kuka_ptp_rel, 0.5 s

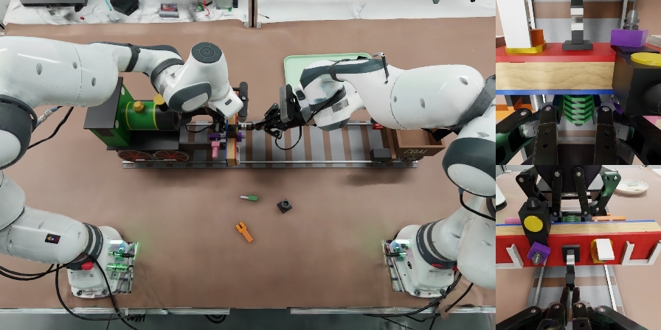R joints 60 19 -16 -127 110 140 -139, 389 -11 140, 2 81 -58, 100 -1 1, 4. L joints -12 16 -36 -123 14 136 34, 386 122 149, 0 0 -100, -100 1 0, 31. Camera -92 21 1039, 35 1 -94, 0 -100 -1

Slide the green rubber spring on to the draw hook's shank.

R: GRIP(3.9)
L: PTP_REL {A1 0.13, A2 0.08, A3 -0.11, A4 0.04, A5 0.12, A6 0.01, A7 -0.04}
L: GRIP(0.4)
